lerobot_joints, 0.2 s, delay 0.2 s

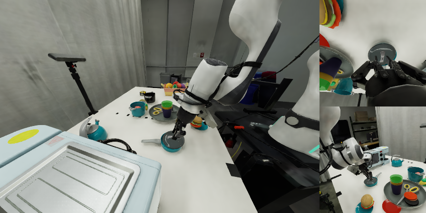R joints -18 24 10 -137 -65 176 59, 526 4 56, 28 -3 -96, 7 100 -1, 37. Camera 579 334 399, 6 -87 -49, -100 -7 0
{"j1.pos": -17.7, "j2.pos": 24.4, "j3.pos": 9.7, "j4.pos": -136.5, "j5.pos": -64.7, "j6.pos": 176.1, "j7.pos": 59.5, "grip.pos": 42}

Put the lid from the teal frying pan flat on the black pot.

{"j1.pos": -15.4, "j2.pos": 26.0, "j3.pos": 7.0, "j4.pos": -135.5, "j5.pos": -68.0, "j6.pos": 178.7, "j7.pos": 63.6, "grip.pos": 43}
